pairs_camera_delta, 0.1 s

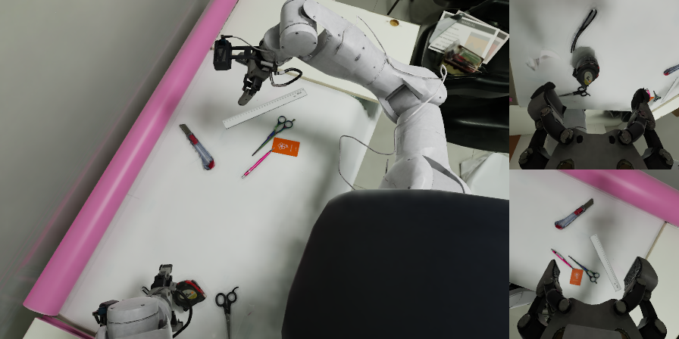R -39 -230 853, -54 28 79, 1 -94 35, 120. L -199 295 742, -4 13 99, -11 -99 13, 120. Camera 917, 0 -38 -92

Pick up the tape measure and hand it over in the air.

L: position x=+14 y=+7 z=+18 rotation rx=-2.4 ry=+0.4 rz=-1.7
